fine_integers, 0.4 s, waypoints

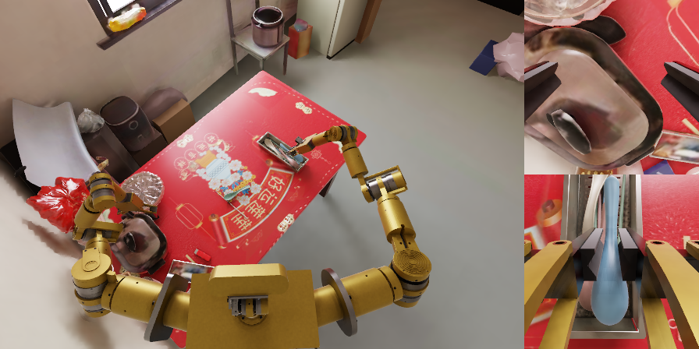R 715 -193 69, 35 38 -85, 74 -67 0, 15. L 354 491 124, 3 0 -100, 0 -100 0, 91. Camera -86 -33 1300, 48 0 -88, -3 -100 -1
71490,-19325,6855,-25868,-11527,-7282,1526,35350,49132,12391,31381,-30,449,9100

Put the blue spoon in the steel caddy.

71687,-19315,5440,-25583,-11653,-7431,0,35334,49156,12385,31391,-35,441,9100
